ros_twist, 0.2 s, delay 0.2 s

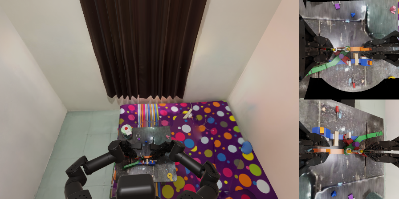R 429 -91 40, -4 52 -86, 100 7 -1, 16. L 421 43 72, 2 -35 -94, -100 -3 -1, 8. Camera -40 -46 1335, 65 -2 -76, 0 -100 2

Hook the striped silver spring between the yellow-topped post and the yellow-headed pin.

right_twist: {linear: {x: 0.001, y: -0.001, z: -0.002}, angular: {x: 0.00, y: 0.00, z: 0.00}}
right_gripper: {position: 0.000}
left_twist: {linear: {x: 0.007, y: -0.017, z: 0.000}, angular: {x: 0.00, y: 0.00, z: 0.00}}
left_gripper: {position: 0.000}
